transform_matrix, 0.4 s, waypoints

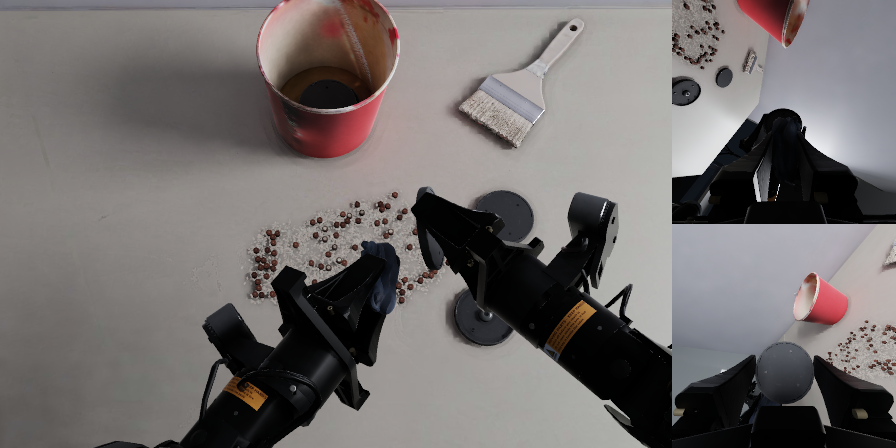R 251 -97 261, 72 66 -22, 3 -35 -94, 74. L 199 -35 265, 80 -59 -13, 38 31 87, 26. Camera -2 -8 850, 40 1 -92, 0 -100 -1
right matrix: 0.693 0.029 0.721 0.251 -0.669 -0.348 0.657 -0.097 0.269 -0.937 -0.221 0.261; gripper: 0.074
left matrix: 0.468 0.375 0.800 0.199 0.748 0.314 -0.585 -0.035 -0.471 0.872 -0.134 0.265; gripper: 0.026

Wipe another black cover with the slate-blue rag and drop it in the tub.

right matrix: 0.688 0.027 0.725 0.252 -0.675 -0.344 0.653 -0.097 0.267 -0.939 -0.219 0.262; gripper: 0.032
left matrix: 0.469 0.376 0.799 0.203 0.747 0.313 -0.586 -0.039 -0.471 0.872 -0.134 0.263; gripper: 0.000
